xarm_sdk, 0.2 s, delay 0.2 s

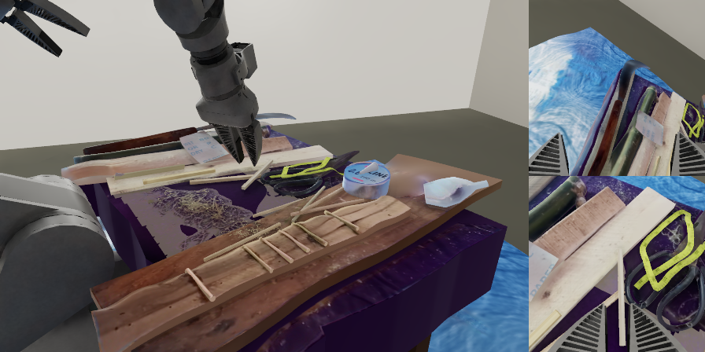R 598 -29 50, 40 27 -88, 55 -83 -1, 24. L 355 280 251, 77 2 -64, 33 -87 37, 119. Camera 228 -706 348, 47 78 -40, 86 -52 0
right.set_servo_cartesian([598.3, -29.0, 50.1, -179.4, -28.7, 33.2])
right.set_gripper_position(172)
left.set_servo_cartesian([354.9, 279.6, 251.0, 150.0, -42.2, 42.1])
left.set_gripper_position(844)

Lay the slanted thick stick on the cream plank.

right.set_servo_cartesian([598.4, -35.2, 48.8, -179.8, -28.4, 33.8])
right.set_gripper_position(183)
